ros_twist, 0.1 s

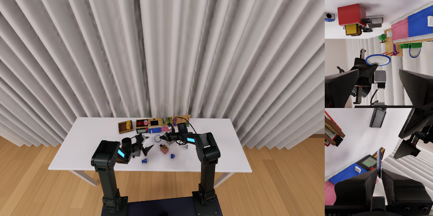R 391 -24 142, 23 87 -43, -29 49 83, 6. L 365 57 143, 46 -85 -25, 89 46 6, 67. Camera -112 -5 1016, 68 -4 -73, -6 -100 0

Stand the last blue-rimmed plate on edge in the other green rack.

right_twist: {linear: {x: 0.033, y: -0.014, z: 0.013}, angular: {x: -0.31, y: -0.47, z: -0.40}}
right_gripper: {position: 0.000}
left_twist: {linear: {x: -0.029, y: 0.093, z: 0.011}, angular: {x: 0.08, y: 0.17, z: 0.44}}
left_gripper: {position: 0.069}
